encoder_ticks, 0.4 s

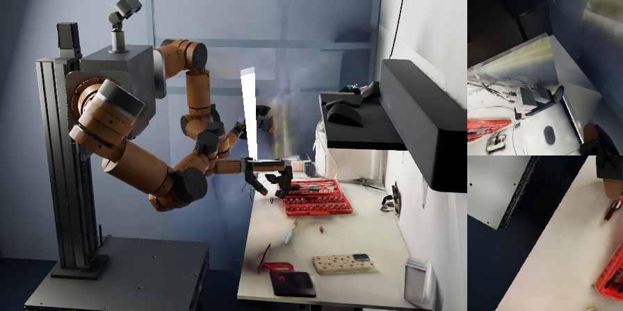R joints 145 -102 -132 -59 -42 48 54, 468 14 31, 7 -3 -100, -98 18 -7, 36, tips -95 -77 145, -95 -113 149, -71 -131 146, -38 -91 41, -19 -109 34. L joints -92 -92 -63 93 102 -126 46, 427 506 133, 93 -2 -36, -10 95 -30, 151, tips -94 46 167, -183 207 116, -159 231 111, -37 91 43, -19 109 34. Camera 519 -1836 857, -10 93 -34, 99 11 0
3694,883,543,1380,1565,2590,2661,36,-95,-77,145,-95,-113,149,-71,-131,146,-38,-91,41,-19,-109,34,1004,1001,1328,3103,3205,617,2572,151,-94,46,167,-183,207,116,-159,231,111,-37,91,43,-19,109,34

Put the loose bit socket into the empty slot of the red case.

3738,786,542,1499,1471,2712,2746,35,-95,-78,145,-95,-113,149,-71,-131,146,-38,-91,41,-19,-109,34,1004,1001,1328,3103,3205,617,2572,151,-94,46,167,-183,207,115,-159,231,111,-37,91,42,-19,109,34
